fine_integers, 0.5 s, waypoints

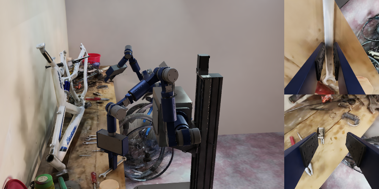R 421 -674 137, 49 -49 -72, -71 -71 0, 50. L 406 369 19, 0 0 -100, -78 62 0, 14. Base. Head 0 42. Camera 402 1659 855, -10 -93 -34, -99 10 0
42137,-67409,13672,24769,-10254,9930,5004,40613,36926,1917,-13605,28292,16,1433,0,0,0,-1,7317

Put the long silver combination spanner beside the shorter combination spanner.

42141,-67428,13731,24786,-10141,9867,4984,40613,36922,4650,-13530,28381,162,0,-55,-63,3,0,7297
